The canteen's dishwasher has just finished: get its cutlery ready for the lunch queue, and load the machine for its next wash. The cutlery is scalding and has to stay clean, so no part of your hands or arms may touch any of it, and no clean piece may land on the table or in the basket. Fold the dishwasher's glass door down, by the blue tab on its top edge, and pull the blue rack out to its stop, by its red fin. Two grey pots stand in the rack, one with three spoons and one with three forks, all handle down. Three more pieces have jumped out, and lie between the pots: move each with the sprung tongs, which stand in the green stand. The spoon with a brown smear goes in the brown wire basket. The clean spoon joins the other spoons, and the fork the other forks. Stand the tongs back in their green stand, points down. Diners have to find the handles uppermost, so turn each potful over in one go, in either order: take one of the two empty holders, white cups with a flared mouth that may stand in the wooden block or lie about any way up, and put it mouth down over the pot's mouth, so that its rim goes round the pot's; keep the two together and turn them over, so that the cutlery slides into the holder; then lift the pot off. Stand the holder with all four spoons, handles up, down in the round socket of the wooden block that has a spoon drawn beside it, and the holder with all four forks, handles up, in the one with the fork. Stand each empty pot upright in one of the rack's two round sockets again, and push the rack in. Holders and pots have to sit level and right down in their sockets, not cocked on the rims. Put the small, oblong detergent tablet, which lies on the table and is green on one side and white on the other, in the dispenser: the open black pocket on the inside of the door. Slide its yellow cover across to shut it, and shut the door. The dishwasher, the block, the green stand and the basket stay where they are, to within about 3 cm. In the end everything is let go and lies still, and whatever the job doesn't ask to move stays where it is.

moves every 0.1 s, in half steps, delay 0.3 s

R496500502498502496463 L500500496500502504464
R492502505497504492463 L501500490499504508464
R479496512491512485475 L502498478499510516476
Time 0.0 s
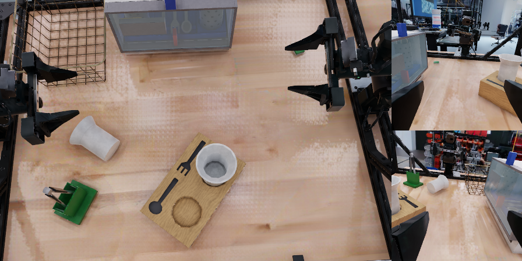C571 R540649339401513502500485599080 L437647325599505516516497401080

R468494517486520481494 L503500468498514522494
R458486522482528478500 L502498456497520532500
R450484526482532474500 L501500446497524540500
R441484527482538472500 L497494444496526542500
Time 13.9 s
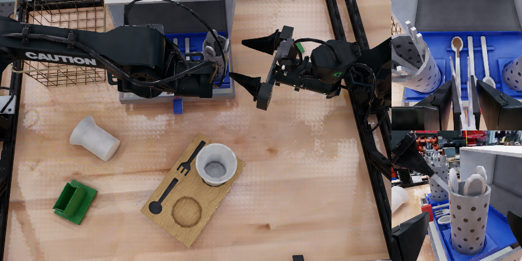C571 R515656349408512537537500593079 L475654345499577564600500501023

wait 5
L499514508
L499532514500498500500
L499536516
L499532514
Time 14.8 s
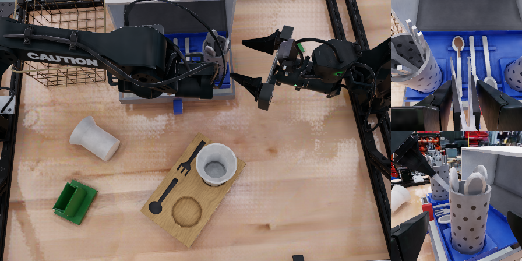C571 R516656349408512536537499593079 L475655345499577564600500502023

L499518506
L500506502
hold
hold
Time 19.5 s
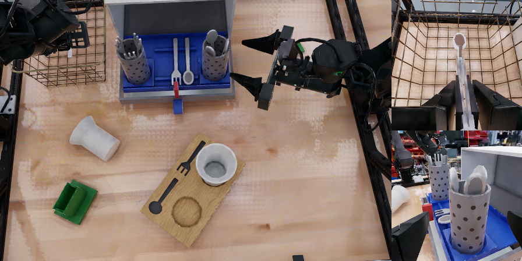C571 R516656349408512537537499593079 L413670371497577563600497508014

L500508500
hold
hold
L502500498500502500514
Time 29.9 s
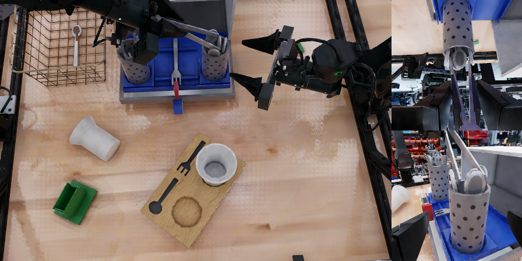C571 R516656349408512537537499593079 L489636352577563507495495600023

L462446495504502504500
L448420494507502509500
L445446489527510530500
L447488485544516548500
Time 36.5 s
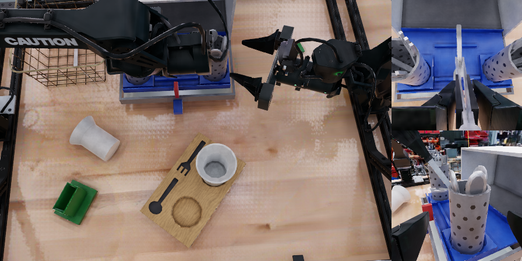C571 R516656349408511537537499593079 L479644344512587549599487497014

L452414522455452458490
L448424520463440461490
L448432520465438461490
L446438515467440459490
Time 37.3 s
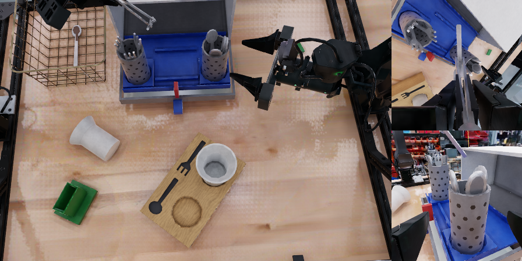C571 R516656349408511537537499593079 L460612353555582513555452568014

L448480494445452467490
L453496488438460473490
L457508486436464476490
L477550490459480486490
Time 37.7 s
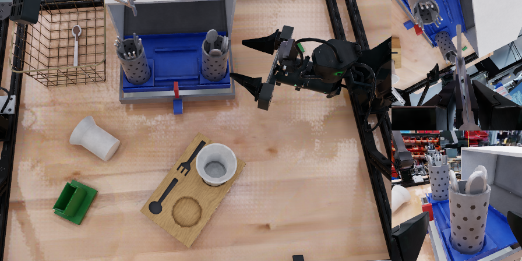C571 R516656349408511537537499593079 L450606353569571515517465592014

L492582495484494495490
L502602500
L502598502
L502588500
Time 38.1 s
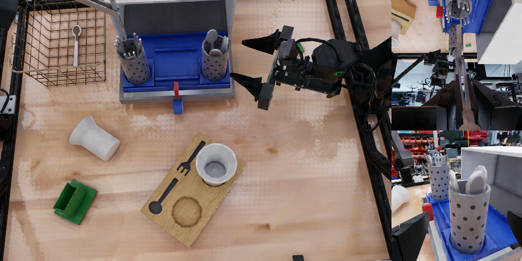C571 R516656349408511537537499593079 L443611351575565506494498600014

L502576500
L500554500
L500538502
L500516500
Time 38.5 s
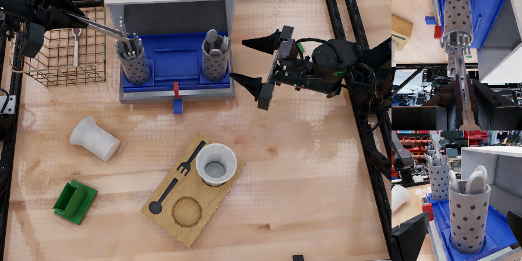C571 R516656349408511537537499593079 L443630351575566506494498600014

L500506500
L500498500
hold
hold
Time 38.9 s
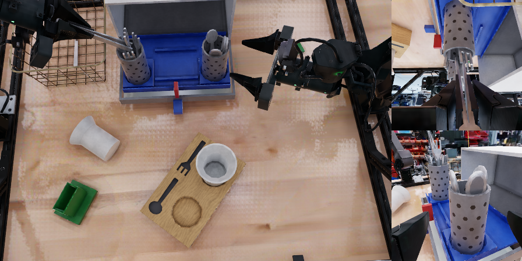C571 R516656349408511537537499593079 L443636351575565506494498600014

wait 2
L500500500500500500514
L500502500500498500507
L500500498500500500505
hold
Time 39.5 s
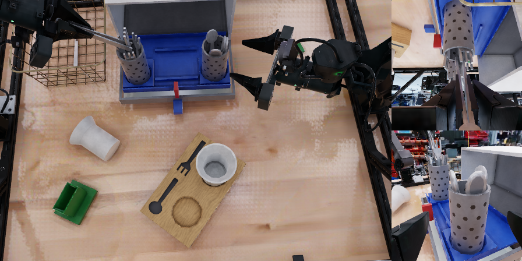C571 R516656349408512537537499593079 L443636351575565506494498600015

L490486499
L480472498
L465442489506508501500
L458420480512514503500
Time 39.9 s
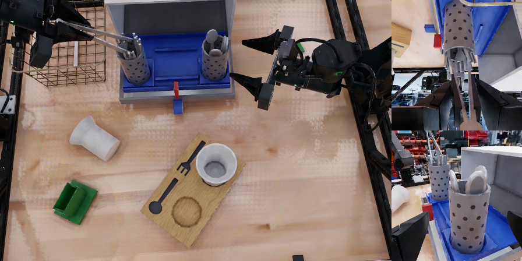C571 R516656349408512537537499593079 L443636351575565506494498600023

L469442459529538509500
L483480440543560512500
L490506433549572512500
L492510433547572510500
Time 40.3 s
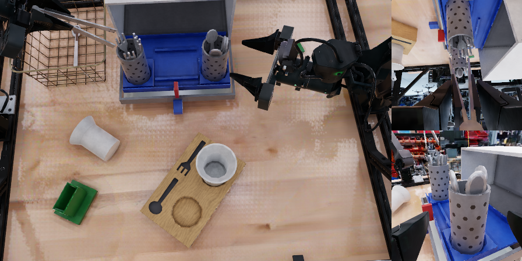C571 R516656349408512537537499593079 L437624348575566504502492600023

L492512433543572508500
L490514431541574508500
L488514433541576508500
L490516433540576505500
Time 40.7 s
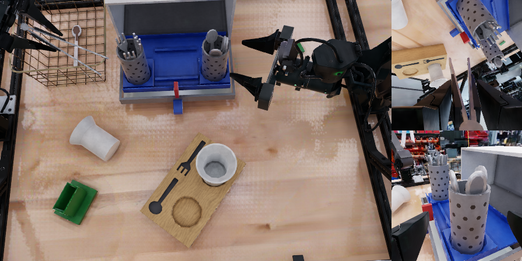C571 R516656349408512537537499593079 L434624335569572490549464580023

L490516435538578503500
L488518435536578503500
L485516437536578501500
L485516437534578501500
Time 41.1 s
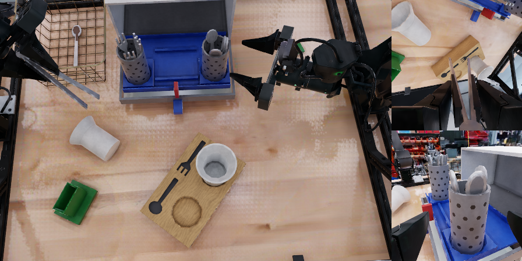C571 R516656349408512537537499593079 L432627321557579477581450532023

L487516439532578501500
L487518441532580499500
L485518442532580497500
L485520442532580497500
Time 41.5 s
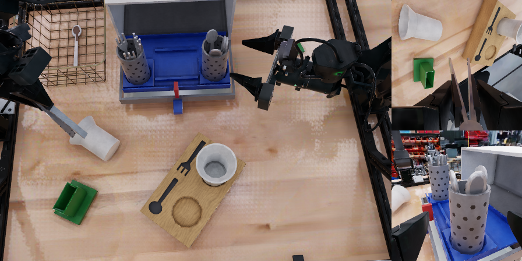C571 R516656349408512537537499593079 L429631307539586468580451466023

L487520445532580497500
L487518447530580497500
L490518449530580497500
L490520449531580495500
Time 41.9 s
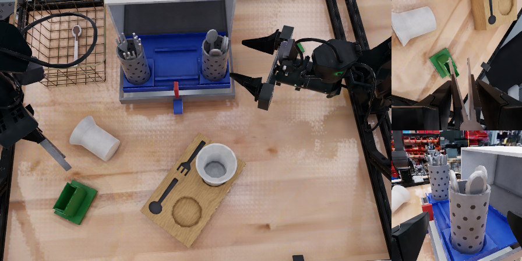C571 R516656349408512537537499593079 L426634296525592469551460424023

L492524453533578495500
L494526455535578495500
L501540462532564503500
L507552466529548509500
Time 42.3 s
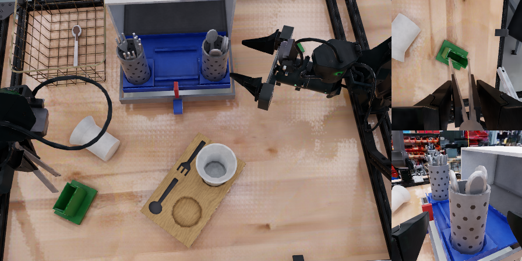C571 R516656349408511537537499593079 L424638286512597478499478403023

L510548481521524510500
L509536491513508509500
L506518499506500505500
L500506498
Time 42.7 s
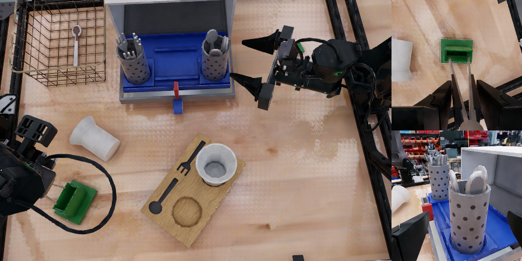C571 R516656349408511537537499593079 L424648278502600496458498409023

hold
hold
hold
hold
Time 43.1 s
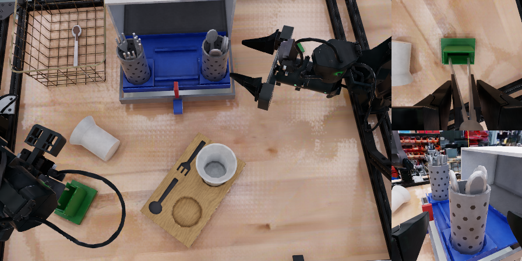C571 R516656349408511537537499593079 L425650278500600498458499409023

L500514502498498498500
L500528502
L502552500
L502570498
L502570498
L502560498
L500540498
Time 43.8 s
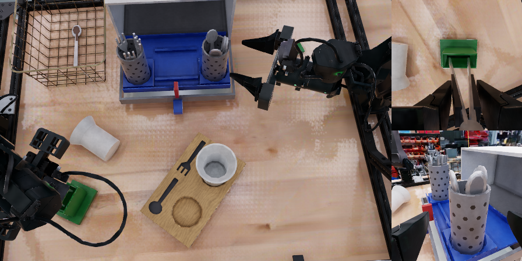C571 R516656349408511537537499593079 L425658278501600498459498409023

L500526500
L500512500
L500504500
hold
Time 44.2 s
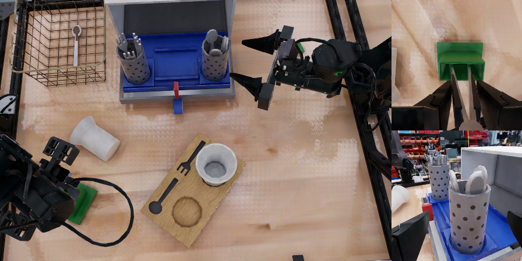C571 R516656349408511537537499593079 L425668278501600498459498409023

hold
hold
L500500500498500500540
L500500498498500500540
L500500500500500500540
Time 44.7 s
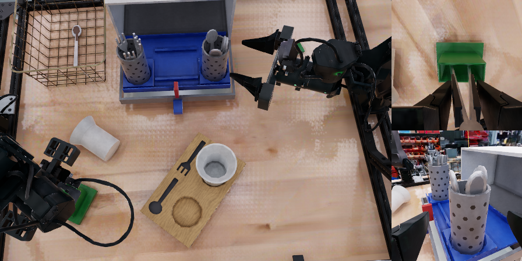C571 R516656349408511537537499593079 L425669278501600498459498409023

L500498500500500500526
L500482500500500498513
L498466500
L500426502
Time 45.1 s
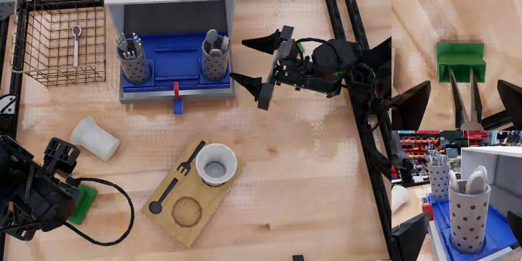C571 R516656349408511537537499593079 L425669278501600497459498409071

L500394502
L510416503490468497500
L519458508484436495500
L525492512484418495500
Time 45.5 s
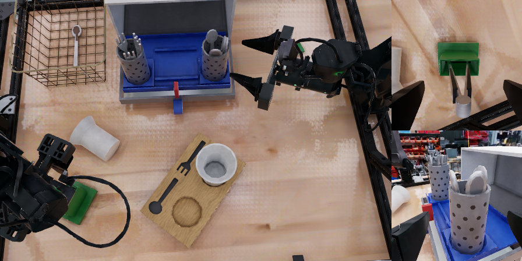C571 R516656349408511537537499593079 L425659278502600497459498409079

L523506518486416497500
L520516524490416499500
L518518530492414501500
L513524535494416503500
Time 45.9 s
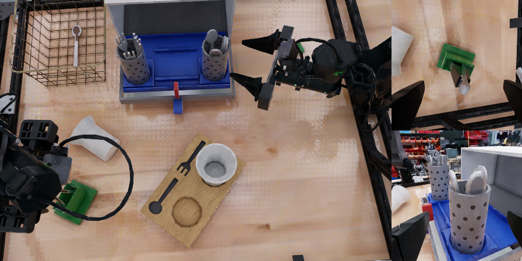C571 R516656349408511537537499593079 L429651280507599491500491400079

L511526539494416505500
L509528541495414506500
L506528543495414506500
L504528543495414506500
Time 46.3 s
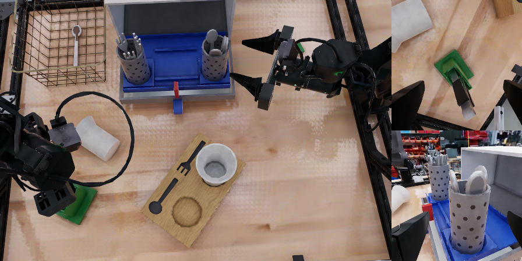C571 R516656349408511537537499593079 L432655286511599492556487418079

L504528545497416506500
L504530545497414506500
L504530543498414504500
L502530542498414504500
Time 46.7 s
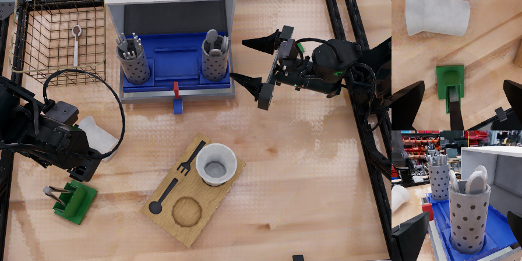C571 R516656349408511537537499593079 L433661295510599498595490471079

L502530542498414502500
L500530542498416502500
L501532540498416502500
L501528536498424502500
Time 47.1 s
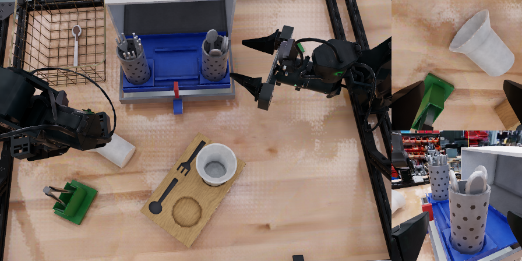C571 R516656349408511537537499593079 L434667302507600502597492523079

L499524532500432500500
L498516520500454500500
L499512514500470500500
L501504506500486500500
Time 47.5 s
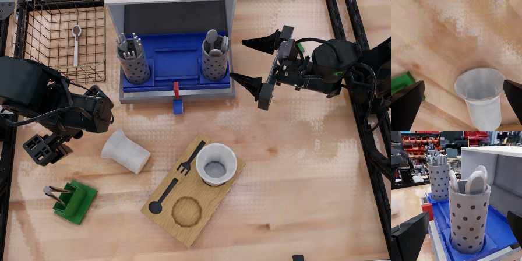C571 R516656349408511537537499593079 L434672310504600505570493571079

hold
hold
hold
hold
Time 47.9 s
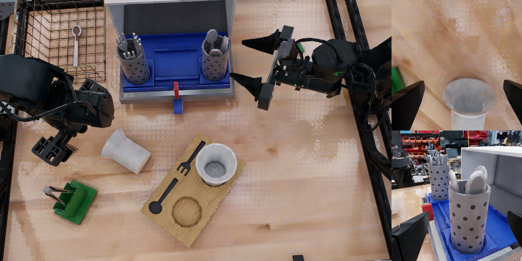C571 R516656349408511537537499593079 L434674312503600506555493583079

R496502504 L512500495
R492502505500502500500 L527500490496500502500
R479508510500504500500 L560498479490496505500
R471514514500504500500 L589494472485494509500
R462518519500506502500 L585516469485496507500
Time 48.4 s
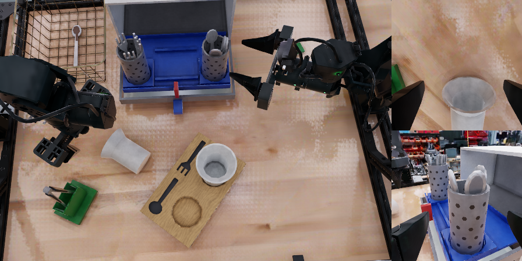C571 R515656350408512537537499593079 L436674311503600506556493583079

R458522520 L569540474488496505500
R458522518500504500500 L533560485494498505500
R462518517500504500500 L513564493
R473512510 L498552498
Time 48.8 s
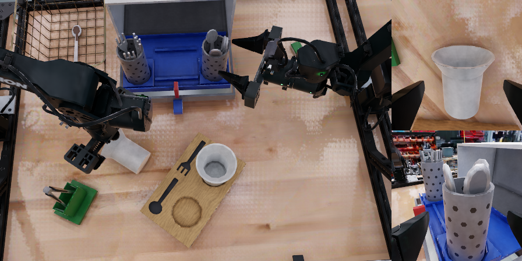C571 R509660353409511540540500591079 L450676306498600498554503584079

R481508508 L498536498
R492506503 L500516498
L500506500
hold
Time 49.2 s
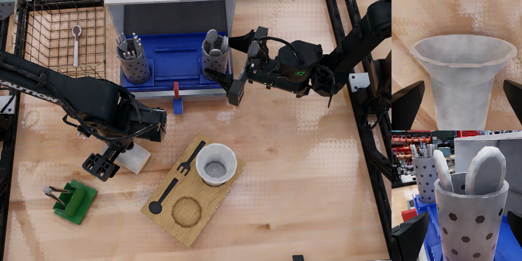C571 R503663355410511542542500591079 L453687305497600495553506585079

hold
R500500500500502500465 L500500500500498500465
R500500500500502500465 L500500500500500500465
R500500500500500500477 L500498498500500500477
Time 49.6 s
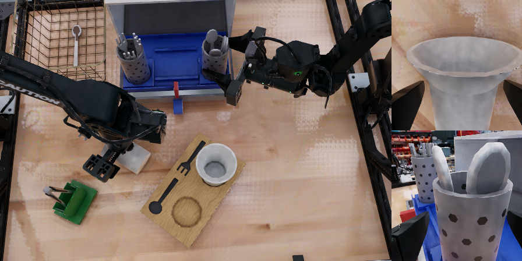C571 R502663356410511542542500591079 L453689304497600495553506585079

R500498500500500500487 L500498500500500500487
R500494500500500500487 L500482500500500500487
R500490500500500500487 L500466500500500500487
R498478500 L509426493496494482490
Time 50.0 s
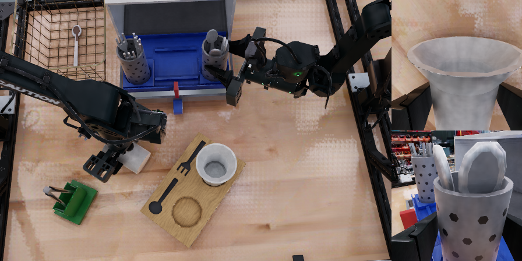C571 R502663356410511542542500591058 L453689304497600495553506585058

R500464500 L519396484489490463490
R493450485502496502490 L534378475481484446490
R486442473504492502490 L541376469475480438490
R476446452506484503490 L543374468469480435490
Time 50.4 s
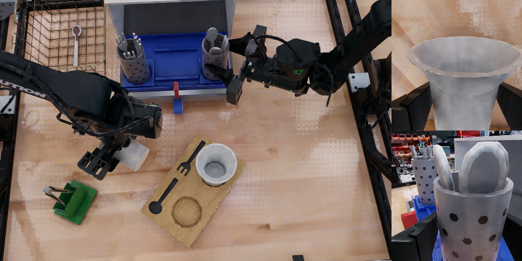C571 R502661356410512542542499591058 L454679304504600494551503586058

R471456439508478501490 L543372470469482435490
R470462431508476501490 L541368471469488435490
R470464429508476499490 L539366471471494435490
R470468429508478499490 L538368477478498434490
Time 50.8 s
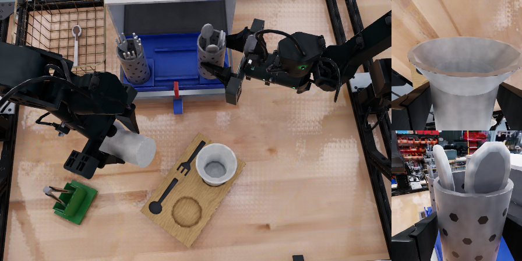C571 R499651349407511536536497593058 L463654297547586480540499592058

R470466429508478499490 L538366483482498432490
R472466429508476499490 L544368500488492431490
R472468431508476499490 L549368512490488429490
R473472435508478499490 L560388543502470432490
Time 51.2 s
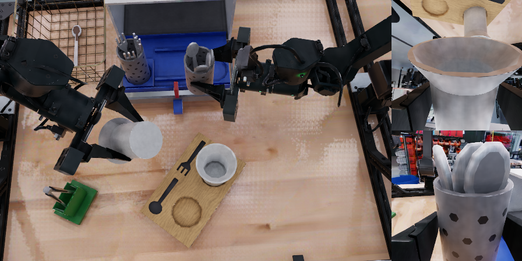C571 R492645335403510521520491598058 L471628292580552470536499593058

R477474442508482499490 L569406566508456436490
R484476454506486501490 L558460573510452453490
R487480463504488500490 L540502566509458467490
R492488475502492500490 L521530540505476486490
